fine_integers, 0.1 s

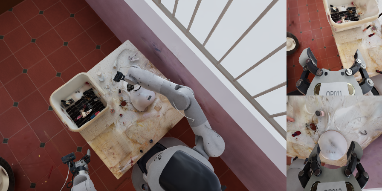R 588 -185 130, 11 5 -99, 38 -93 0, 90. L 451 348 223, 75 -21 -62, -25 -97 2, 126. Camera 231 30 1443, 18 -17 -97, -67 -75 0
58838,-18473,12956,-30538,-5993,-1844,8991,45121,34830,22271,26977,-3358,12983,12620

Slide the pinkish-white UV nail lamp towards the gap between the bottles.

59044,-18349,9000,-30565,-6009,-1598,8996,45121,34830,22271,26977,-3358,12983,12620
